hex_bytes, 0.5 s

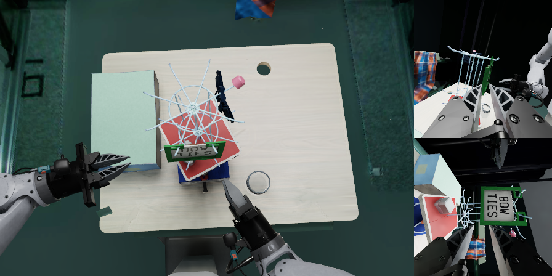R 44 835 93, -52 2 85, 4 -100 5, 29. L -171 772 132, 95 1 31, 31 -26 -92, 14. Camera 1163, 0 97 23, 100 0 0

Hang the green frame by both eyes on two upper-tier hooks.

7D57FC7AE7F682E8059FF800800800800800800D43
